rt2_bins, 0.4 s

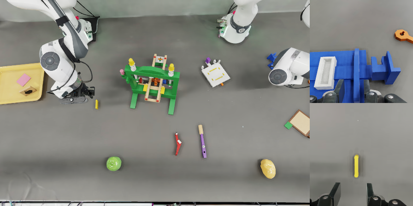R 474 -359 146, 1 0 -100, 5 -100 0, 37. L 327 780 33, -35 61 -71, 87 50 0, 28. Camera 827 39 1061, -32 -4 -95, 0 100 -4

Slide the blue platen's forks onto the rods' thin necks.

0 128 128 128 128 128 128 142 128 128 128 128 128 128 170
